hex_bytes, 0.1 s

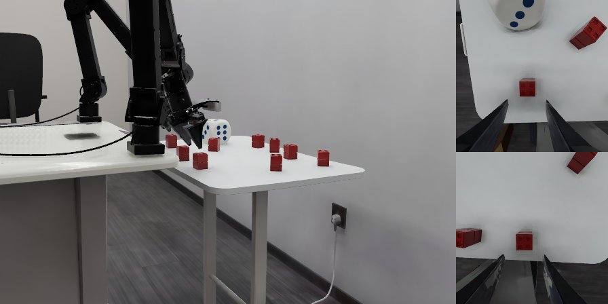R -91 218 1324, 29 94 16, 51 -1 -86, 56. L -205 218 1658, 30 94 14, 40 1 -92, 57. Camera 290, 0 18 98, 100 -1 0

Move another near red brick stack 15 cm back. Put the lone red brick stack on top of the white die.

8008008A38008008004FC7FD7F989A8197E57DC4DF
